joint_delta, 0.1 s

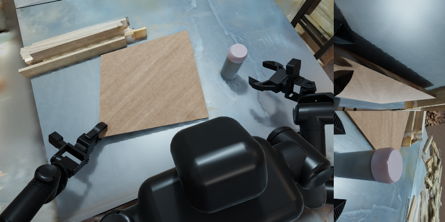R joints 27 -19 -44 -128 -17 37 53, 379 -424 147, 84 36 -41, 39 -92 0, 94. L joints 102 96 62 -110 144 12 -9, 404 256 38, 53 -64 -55, 29 -47 83, 46. Camera 31 108 1033, 33 -13 -94, -37 -93 0

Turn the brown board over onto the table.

L500484500508492513483501
